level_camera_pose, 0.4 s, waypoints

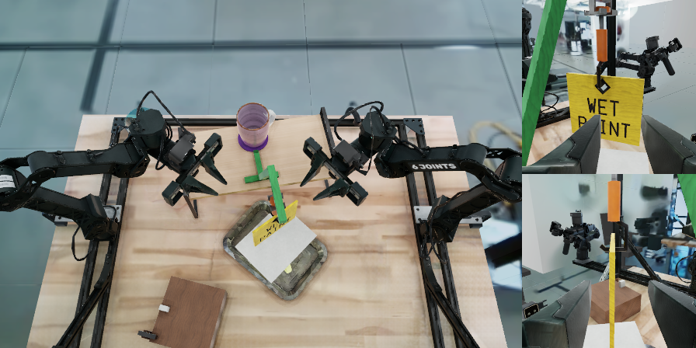R 103 797 335, -77 -3 -63, -63 0 77, 39. L -103 779 335, 83 0 -56, -56 -1 -83, 27. Camera 1072, -1 91 43, 100 1 0
R526699334423497437437500577039 L474695334583500444444499417027

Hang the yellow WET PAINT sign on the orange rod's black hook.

R528699335423497437437500577040 L474695334583500444444499417028
